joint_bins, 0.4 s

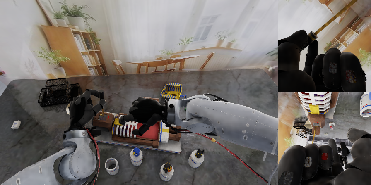R joints -31 -44 1 -94 -43 -23 -17, 396 21 181, -31 53 -79, -62 -74 -26, 37, tips -20 -127 217, -5 -166 202, -6 -114 116, 1 -118 100, 4 -112 83. L joints 74 -47 -31 -103 -3 20 67, 488 126 241, 60 -80 0, 80 60 9, 12, tips -6 158 190, 0 165 181, -14 134 98, -5 130 90, 3 129 80. Camera 93 -19 711, 66 1 -75, -1 -100 -2

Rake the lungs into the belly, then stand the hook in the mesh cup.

128 128 128 128 128 128 128 106 128 128 128 128 128 128 128 128 128 128 128 128 128 128 128 129 123 128 131 128 132 134 0 128 128 128 128 128 128 128 128 128 128 128 128 128 128 128
